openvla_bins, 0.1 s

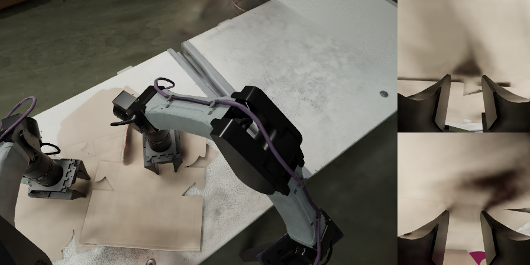R -89 97 701, 2 47 88, 99 -13 5, 43. L -307 142 672, 1 47 88, 5 -88 47, 43. Camera 685, 0 -46 -89

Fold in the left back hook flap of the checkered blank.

128 128 128 128 128 128 127 128 128 128 128 128 128 127
